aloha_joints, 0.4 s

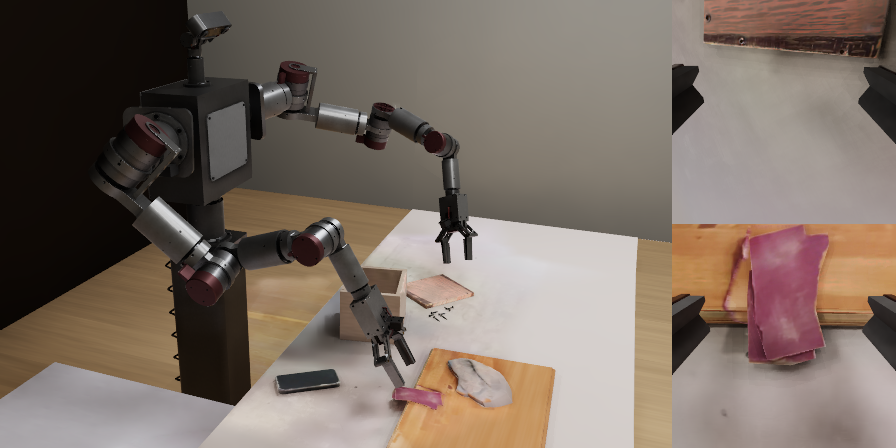R joints 138 -90 -61 -67 -12 81 -11, 611 -347 72, 50 0 -87, 2 -100 1, 81. L joints 17 52 -2 -48 -111 53 111, 589 327 59, 21 -42 -88, -75 51 -42, 82. Camera 933 -1681 912, -32 88 -34, 94 34 0
[0.290, 0.914, -0.038, -0.835, -1.939, 0.918, 1.946, 0.99, 2.413, -1.570, -1.073, -1.161, -0.216, 1.411, -0.193, 0.98]

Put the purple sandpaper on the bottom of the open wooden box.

[0.290, 0.914, -0.038, -0.835, -1.939, 0.918, 1.946, 1.00, 2.377, -1.574, -1.073, -1.132, -0.210, 1.347, -0.177, 1.00]
